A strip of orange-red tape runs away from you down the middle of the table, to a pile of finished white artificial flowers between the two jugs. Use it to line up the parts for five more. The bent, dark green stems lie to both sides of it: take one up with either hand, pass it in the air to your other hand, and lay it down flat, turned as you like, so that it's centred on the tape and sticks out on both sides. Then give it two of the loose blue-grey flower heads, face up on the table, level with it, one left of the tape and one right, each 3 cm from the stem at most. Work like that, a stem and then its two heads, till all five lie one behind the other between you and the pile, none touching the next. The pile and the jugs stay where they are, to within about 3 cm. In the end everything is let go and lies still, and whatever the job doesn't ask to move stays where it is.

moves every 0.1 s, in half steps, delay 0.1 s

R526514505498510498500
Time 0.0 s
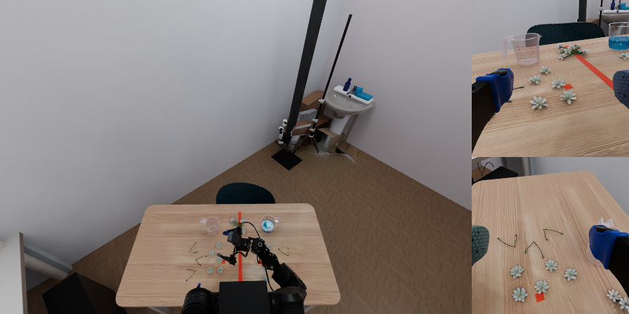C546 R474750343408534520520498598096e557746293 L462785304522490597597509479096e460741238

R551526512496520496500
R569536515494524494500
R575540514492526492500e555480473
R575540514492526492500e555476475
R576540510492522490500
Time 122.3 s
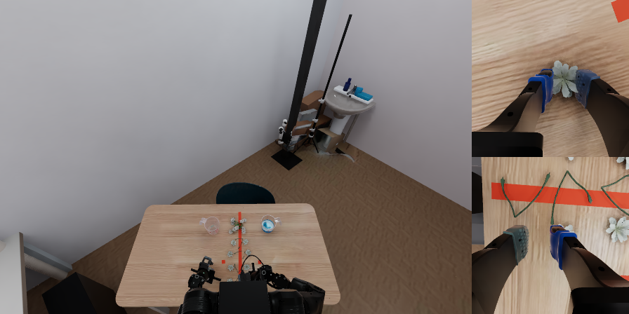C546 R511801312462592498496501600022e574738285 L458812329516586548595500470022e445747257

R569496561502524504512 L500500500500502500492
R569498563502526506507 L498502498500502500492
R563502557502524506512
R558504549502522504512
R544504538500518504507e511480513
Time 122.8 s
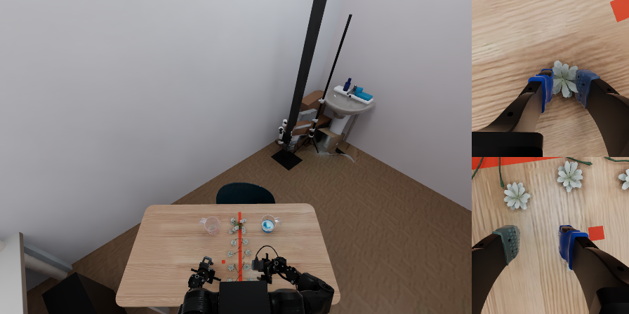C546 R525801325455589507516501599044e579732286 L458812329516586548595500469022e445747257

R537504532500514502500e509482516
R529504525502508498500
R523504521502508500500
R517508515500508502500
R517510513500506502500
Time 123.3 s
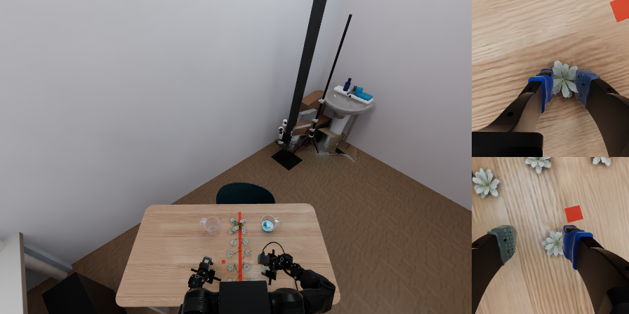C546 R530802330454588511525501597045e580730287 L458812329516586548595500469022e445747257

R514510511500506502500
R512508511
R508508510500504502500
R506508510502506502500
R504506506
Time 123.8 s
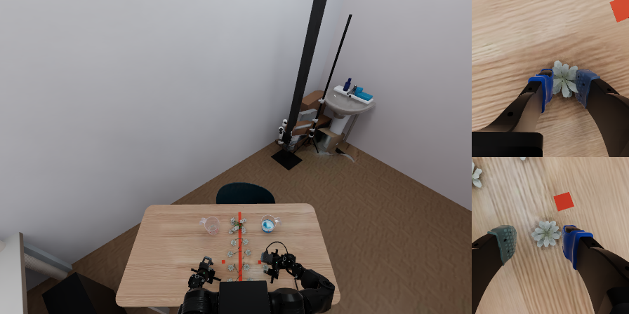C546 R534804332453587513529502596045e580731288 L458812329516586548595500469022e445747257

hold
hold
hold
R500522504 L512480491500506500490
R500544506 L525462481500514500490
R498544502 L544462468500526500490
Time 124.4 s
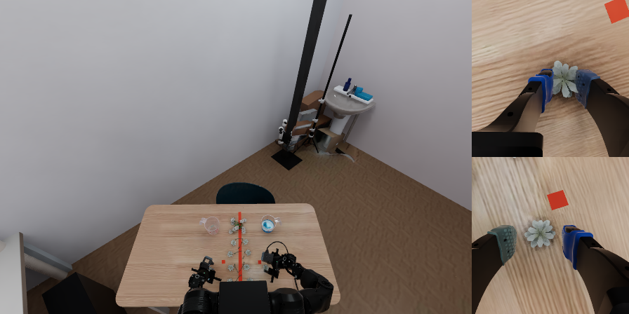C546 R534808334453587515530500595045e578732288 L460809329518586548594500465022e444746255

R494536498 L552474452500532500490
R494520498 L538486462498524500490
R498510498498498500469 L538492460498522500490
R498502498498498500469 L548492458500528502490
R500502498498500500480 L544494462500524500490
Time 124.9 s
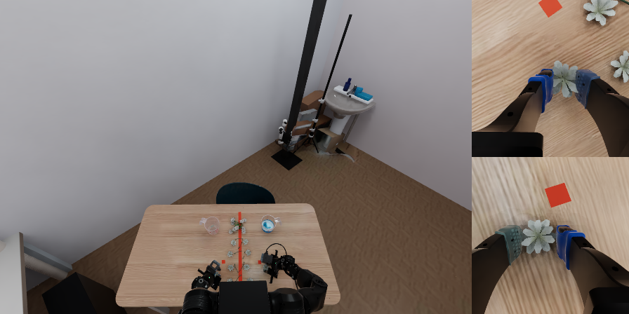C546 R534813334453587514530501595024e575735290 L472805319528586542583500444022e442743251

R498502498500500500491 L542498464500524500490
R498502498500498500491 L548502458500530500490
R498500498498498500491 L542500464498524498490
L538504466500522500490
L540508468502524502490
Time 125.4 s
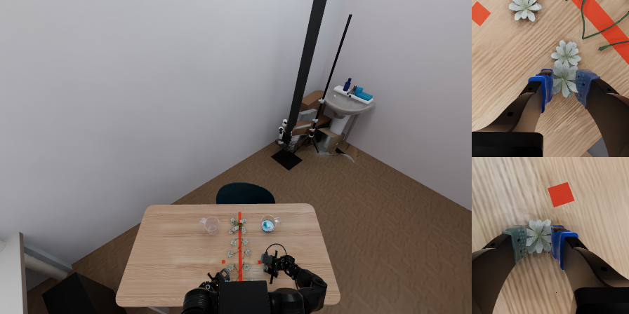C546 R534813333452587513530502595024e575735290 L482805311536586536569501428022e442742249

L544510464498524498490
L525504481498512498490
L517508489500510500490
L519512489502510500490
L521512489502510498490
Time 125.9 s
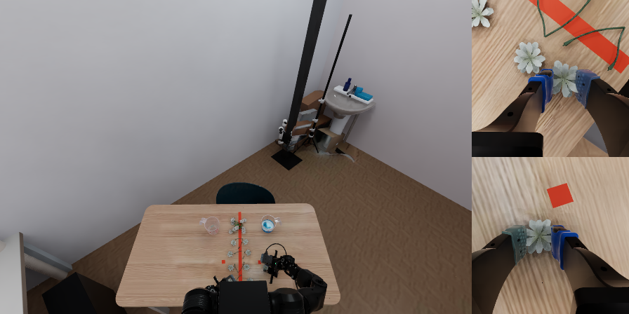C546 R533813334452587513530502595024e575735290 L488808304540587529558500418022e442742249

L518508495502508498490
L514506497502508500490
L512502501
L508504502
L508508502
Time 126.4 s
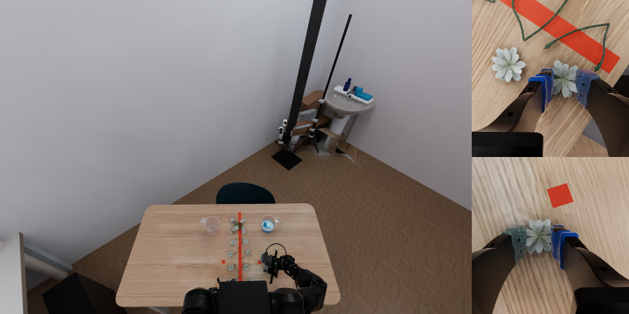C546 R533813334452587513530502595024e575735290 L491810302542587527553500415022e442743250

L508512502
L506508504
L504502506500500498521
L504498506502500498521
L502498506502498500515
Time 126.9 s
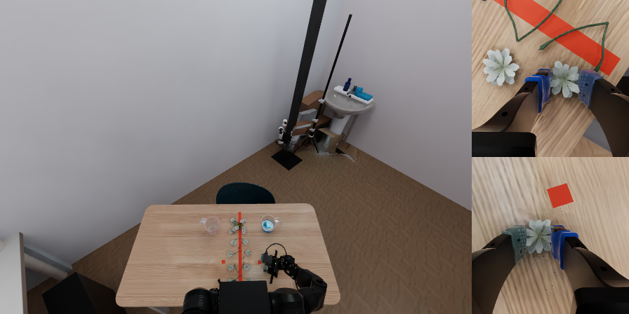C546 R533813334452587513530502595024e575735290 L492812302543586526552500415040e443744251

L502498504
L502498504
L502498504
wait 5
L500500500500500500471
L500500500500500500471
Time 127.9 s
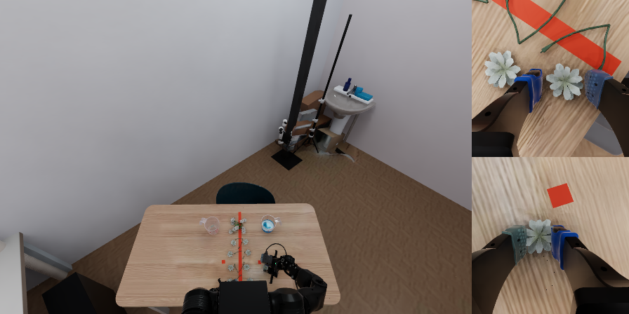C546 R533813334452587513530502595024e575735290 L492812302543586527553500415031e443744251

L500500500500500500482
L500500500500500500492
L500500500500500500492
L500500500500500500492
L504494506
L509488512
L511494515
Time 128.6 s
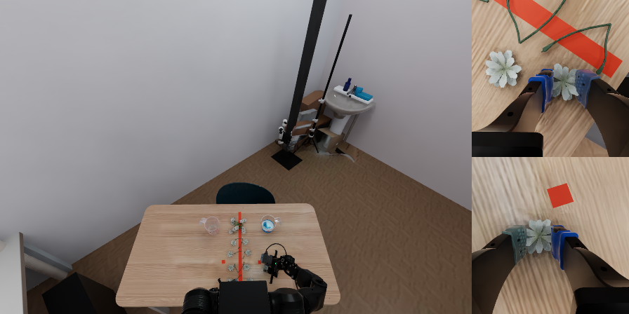C546 R533813334452587513530502595024e575735290 L492812303542587527553501415022e444744251

L510504510
L506508506
L502504500500502500518
L502500500500502498518
L502500498500502500512
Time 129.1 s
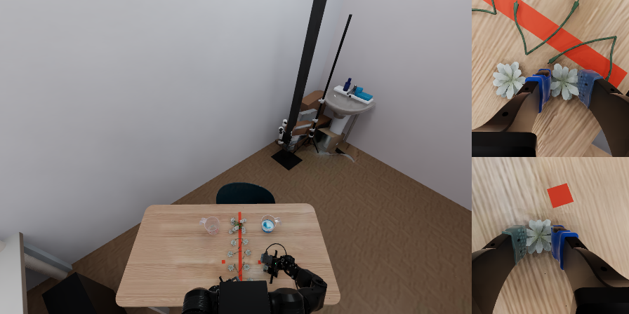C546 R533813334452587513530502595024e575735290 L493812305542586527553500415037e445745252

hold
hold
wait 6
R492482490 L490476500
R483462477 L482454499
R470460461 L458452498
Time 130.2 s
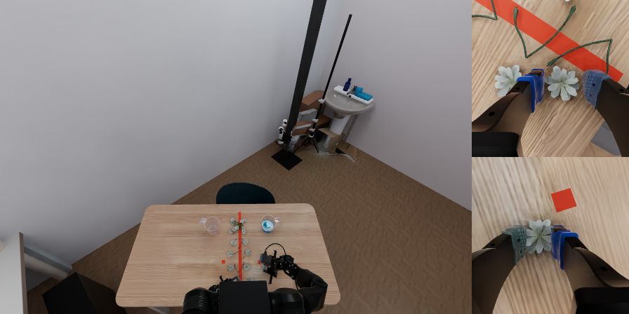C546 R530809332451586512529503596024e576735289 L493807306543586528553501415038e443744252

R471472447 L436466491
R469482442 L430474491
R465490440 L434480491
R463498438 L434484489
R461500438 L436486489
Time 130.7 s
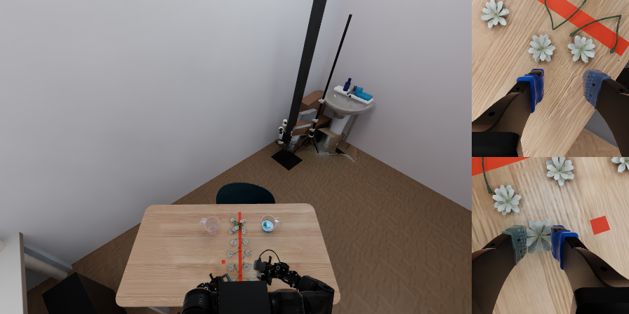C546 R521804321451586514530501595024e580733284 L479800306543586528553501415038e433736249

R463508438 L444486491e454456506
R465512446 L456486492e457460510
R466514450 L460488494
R476508467e489518479 L474494493
R481510475e489518479 L486498495
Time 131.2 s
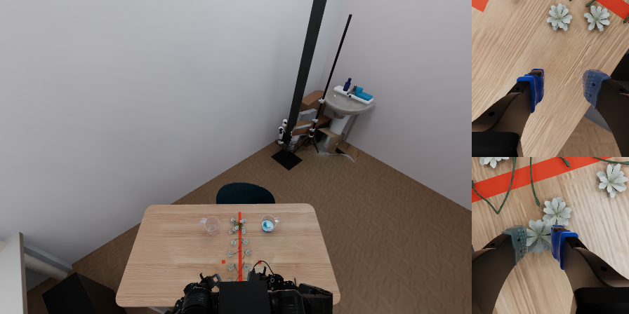C546 R514807310453587513529501596024e578735280 L469797305542586528553502415038e426729250

R483514479 L496500494
R483516477 L498500496
R489514483 Le490492508
R491512486 Le490490510
R494508490
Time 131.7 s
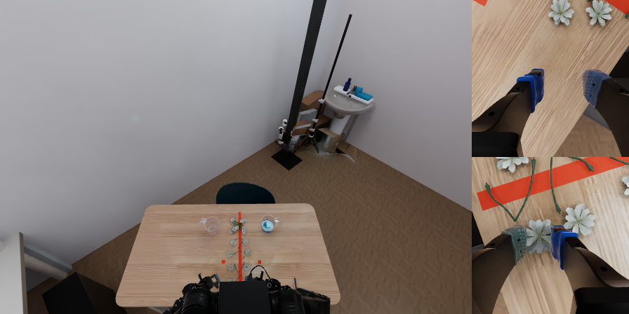C546 R511809306453587513529502596024e576738278 L469798303542587526553500415038e424728250

R496510494
R498512496
R498516494
R498512496
R498506496500502500514
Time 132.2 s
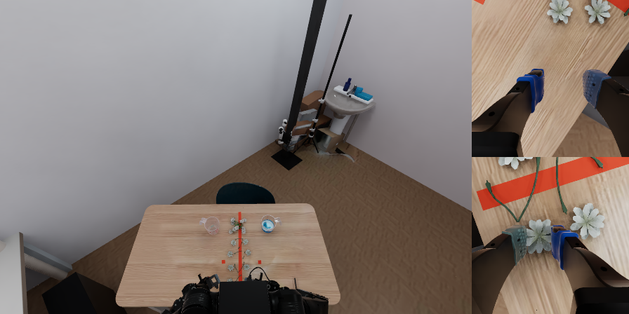C546 R511812305453587513529502596024e575739277 L469797304542587527553501415038e424727251

R498502498500502500514e497504488
R500500496500500500510
hold
hold
hold
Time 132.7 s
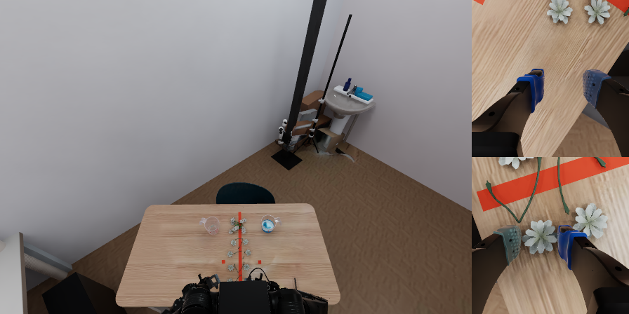C546 R510812305452587513530502595036e574740276 L469797304542587527553500415038e424727251

hold
hold
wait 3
R508476502
R516452501
R544452504
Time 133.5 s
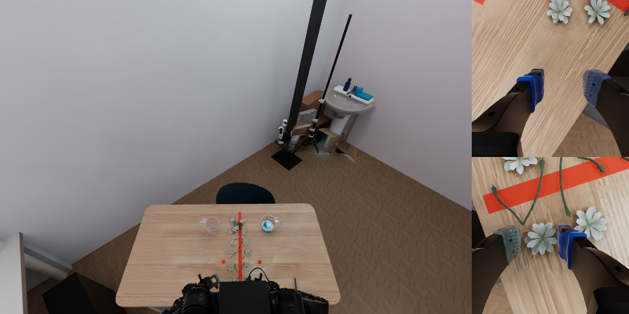C546 R510807305451586513530502596036e577737276 L469797304542587527553500415038e424727251

R568464503
R574474502
R570480501
R562486501
R556490501
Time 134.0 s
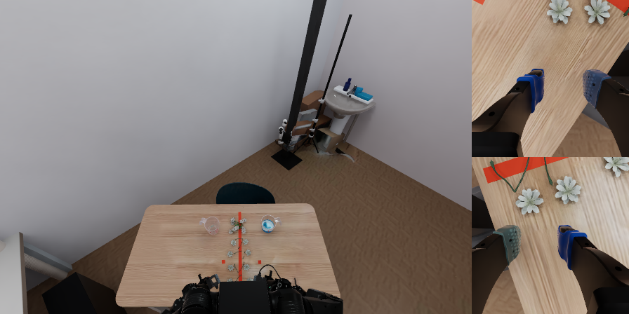C546 R524801306451586513529502596036e585727275 L469797304542587527553500415038e424727251

R544492500
R528494499
R522494501
R520492501
R520494501
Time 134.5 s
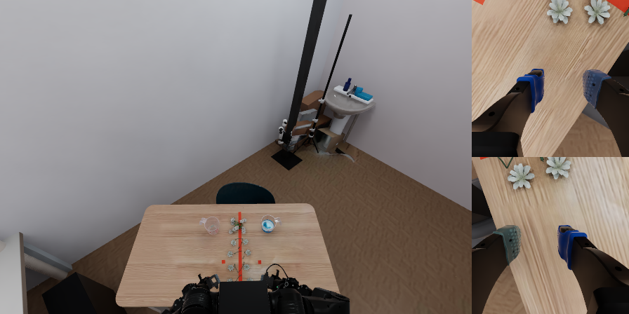C546 R531799306452587513530502596036e588721275 L469797304542587527553500415038e424727251

R520494499
R518494499
R518494501
R518494501
R512496501
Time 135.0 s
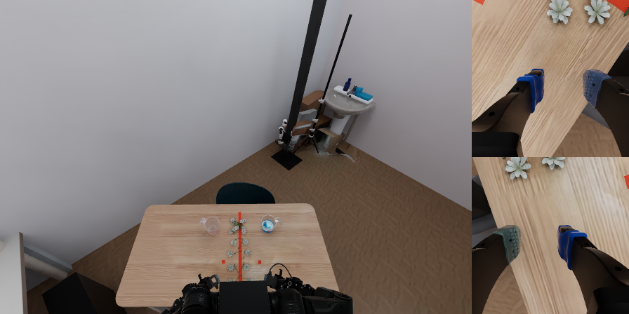C546 R534797306452587513529501596036e589719274 L469797304542587527553500415038e424727251

R508498500
hold
hold
hold
hold
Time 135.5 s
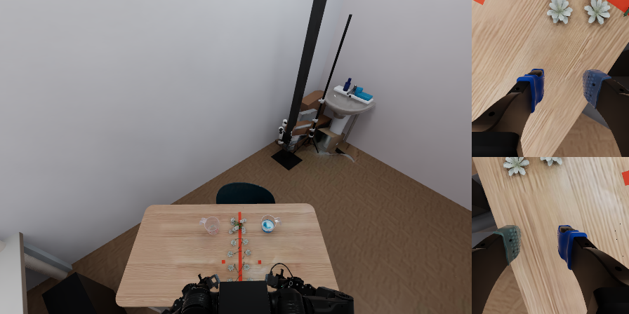C546 R535797306453587513530501596036e589718274 L469797304542587527553500415038e424727251

hold
hold
hold
hold
hold
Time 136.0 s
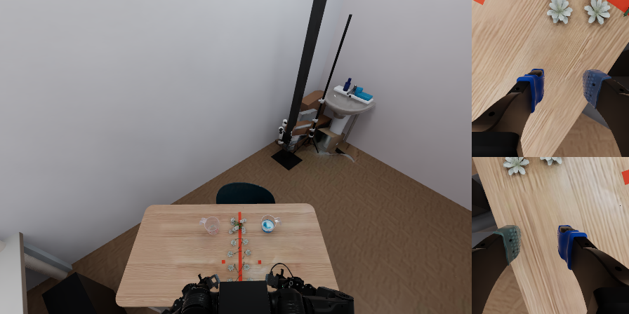C546 R535797306453587513530502595036e589717274 L469797304542587527553500415038e424727251

hold
hold
hold
hold
hold
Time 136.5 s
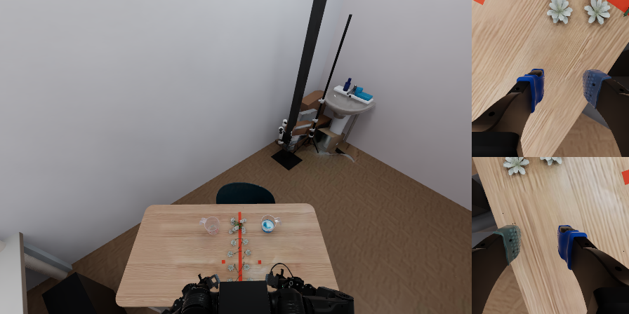C546 R535797306453587513530502595036e589717274 L469797304542587527553500415038e424727251

done
